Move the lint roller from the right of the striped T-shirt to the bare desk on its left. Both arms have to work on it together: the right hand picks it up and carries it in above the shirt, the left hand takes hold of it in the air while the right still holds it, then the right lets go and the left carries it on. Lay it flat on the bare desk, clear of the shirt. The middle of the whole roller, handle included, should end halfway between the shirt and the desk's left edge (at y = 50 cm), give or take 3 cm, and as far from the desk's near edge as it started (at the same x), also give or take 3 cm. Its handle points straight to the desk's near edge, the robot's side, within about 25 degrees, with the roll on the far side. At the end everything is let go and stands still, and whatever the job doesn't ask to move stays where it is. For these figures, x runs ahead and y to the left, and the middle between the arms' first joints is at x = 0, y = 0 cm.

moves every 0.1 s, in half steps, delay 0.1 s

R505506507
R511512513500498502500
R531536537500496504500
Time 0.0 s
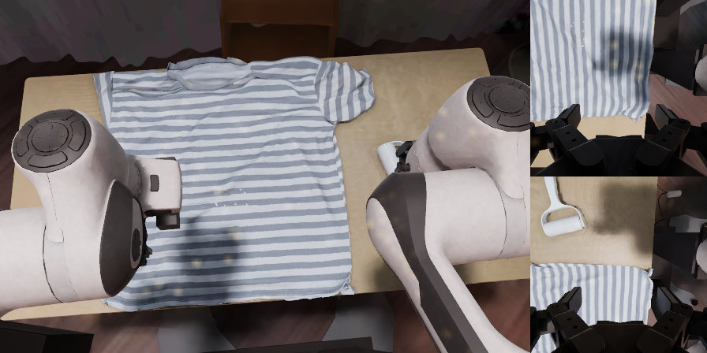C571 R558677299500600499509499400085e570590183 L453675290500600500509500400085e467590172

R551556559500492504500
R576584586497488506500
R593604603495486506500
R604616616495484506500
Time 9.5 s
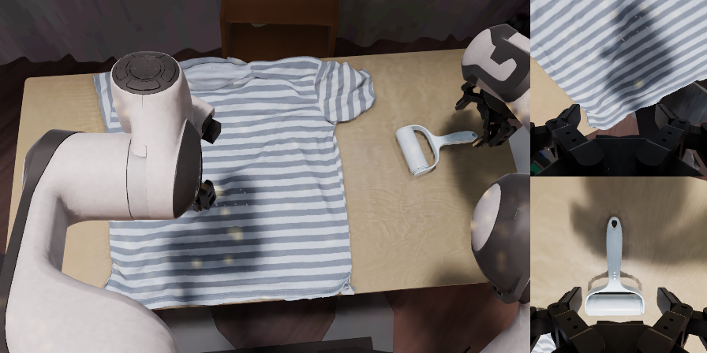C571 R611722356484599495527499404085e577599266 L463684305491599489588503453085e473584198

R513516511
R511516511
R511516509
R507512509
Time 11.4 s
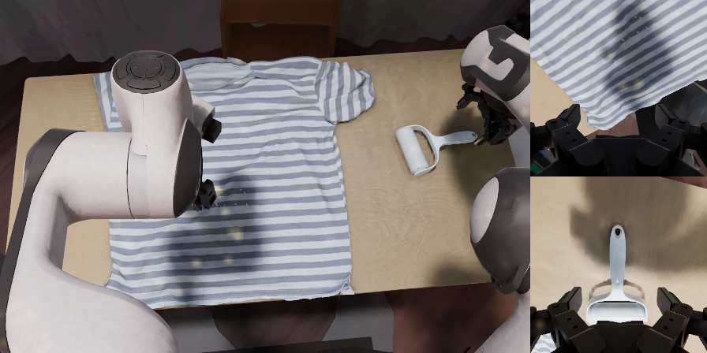C571 R614725357486599495527499404085e578602269 L463684305491599489588502453085e473583198

R525574512493502529500
R528586521493502533500
R522588524493502529500
R514586527496502524500
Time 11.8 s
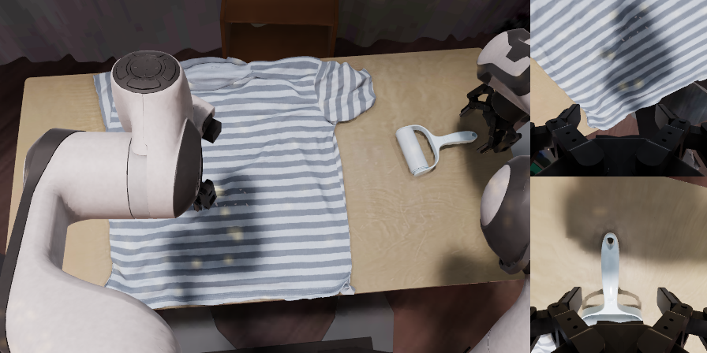C571 R618733356476597492527499404085e584607273 L463684305491599489588502453085e473583198

R500572526499500516500
R490558525499500512500
R486538523499500510460
R488524521501500508460
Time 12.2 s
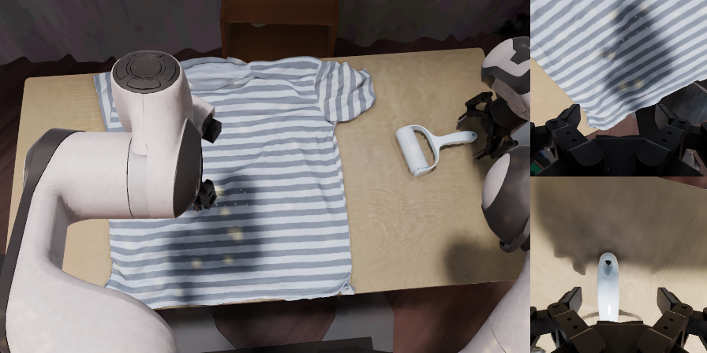C571 R620744357471595490526498404083e588615279 L463684305491599489588502453085e473583198

R490514519501500508460
R493508515501502508460
R493506513501502508460
R493506511501502508460
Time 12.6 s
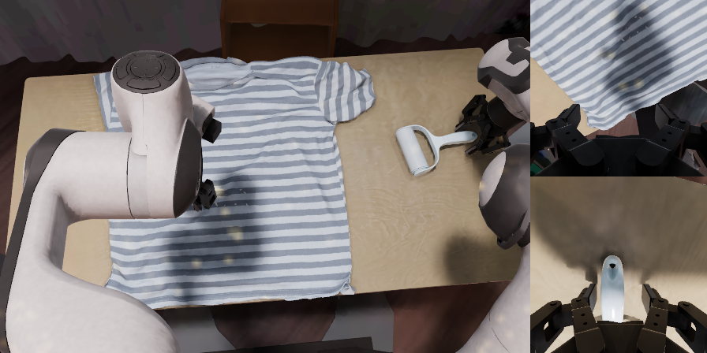C571 R620745358470595490527498404047e589617280 L463684305491599489588502453085e473583198

R493506511501502508460
R491506511501502508467
R493508507501500506475
R495508506500500504475
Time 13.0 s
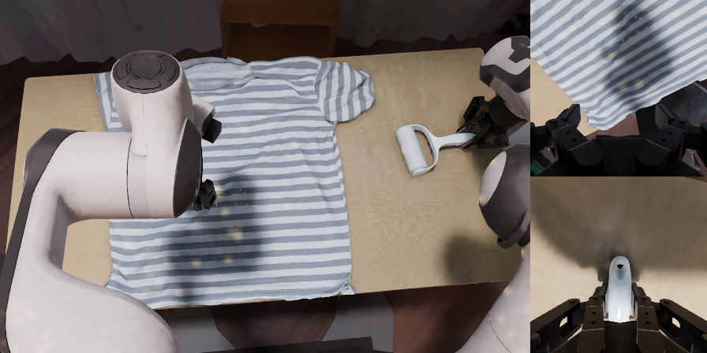C571 R619745359468594491526499403025e589617280 L463684305491599489588502453085e473583198

R496508504500500502475
R498508502
R498508502
R498508500
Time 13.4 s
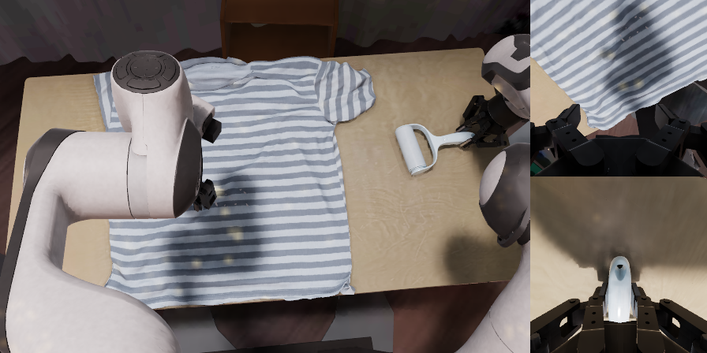C571 R619745359467594491526500403025e589618281 L463684305491599489588502453085e473583198

R498508500
R498508500
R498508500
R498508500
R498508500
R498508500
R498502500
R498498500
R496482500
R494468499
R494452499
R492440497
R494438495
R495440491
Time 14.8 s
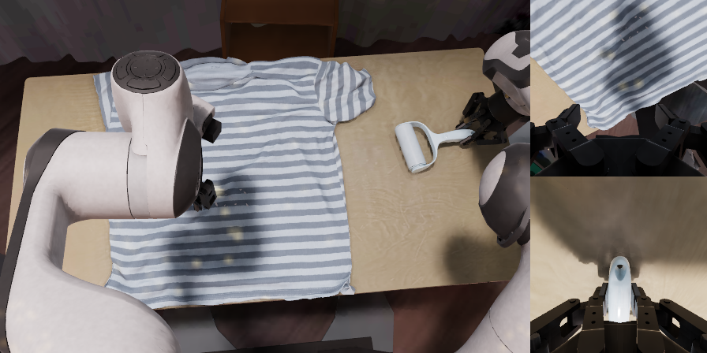C571 R618743361466594491527501404025e589617280 L463684305491599489588502453085e473583198

R497450488
R497460486
R500468484
R500472482
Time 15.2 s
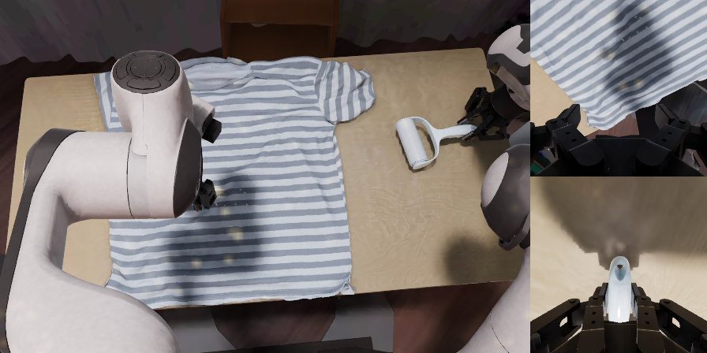C571 R618739361465593492527502404025e589616279 L463684305491599489588502453085e473583198

R500476482
R500482482
R500490484
R499498488
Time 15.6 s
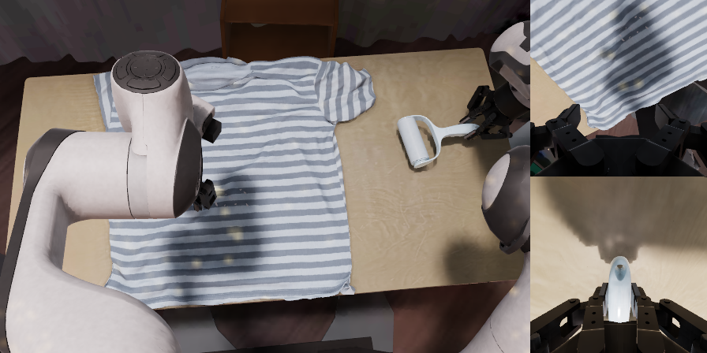C571 R618736360466594492526501403025e588614278 L463684305491599489588502453085e473583198

R501502494
R502506500
R504506504
R503504506
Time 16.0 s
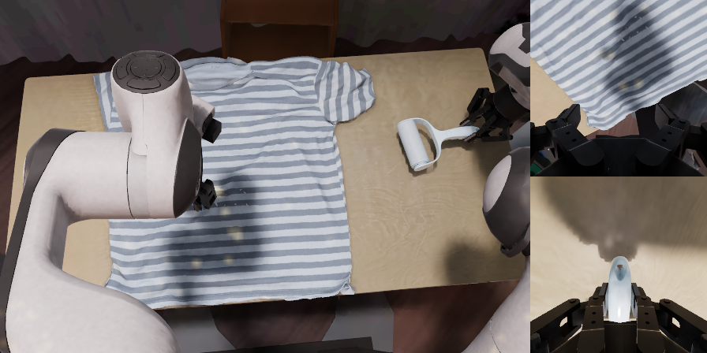C571 R617736359467594490526499403025e587612277 L463684305491599489588502453085e473583198

R503504506
R503504506
R503504506
R503504506
R503504506
R503504506
R502504504
R502504504
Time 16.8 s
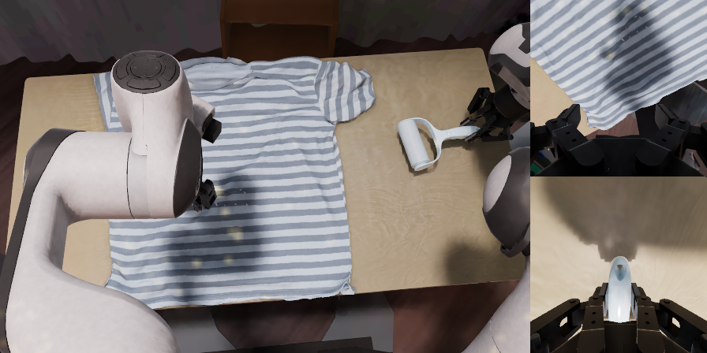C571 R618736359467594491526500403025e587612277 L463684305491599489588502453085e473583198

R502504504
R500504504
R500502504
hold
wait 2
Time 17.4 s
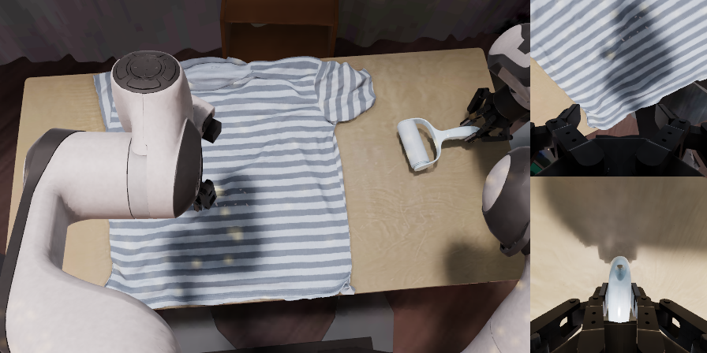C571 R618736359467594491526500403025e587613277 L463684305491599489588502453085e473583198

hold
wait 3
R492494497
R484490495
R459474488500504500490
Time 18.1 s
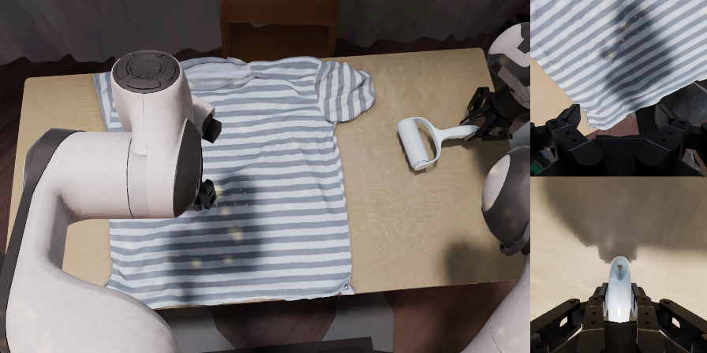C571 R618736360467594491526500403025e587613277 L463684305491599489588502453085e473583198

R435458482500508500490
R398440470500514500490
R369426458502516500490
R346422447502520500490
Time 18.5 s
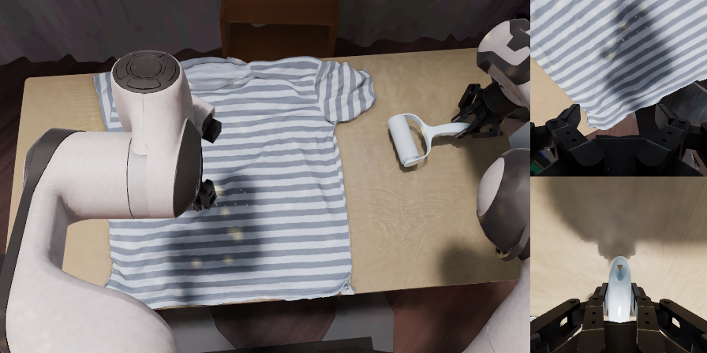C571 R610733360467594491523499403025e584609275 L463684305491599489588502453085e473583198

R331422438504522502490
R326432431504524502490 L500500500500498502500
R326442427504526502490 L500500502
R330458426504526502490 L505506509496484502500
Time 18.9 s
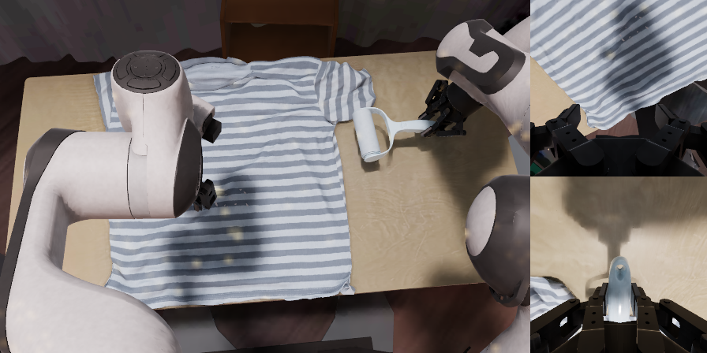C571 R586724356468594493515498401025e575599266 L463684305491599489588503453085e473583198

R334470426504528504490 L508510517494472501500
R336480428504528504490 L517520534490448501500
R340486431504528502490 L526530549488430501500
R342488433504526502490 L534542565482410498500
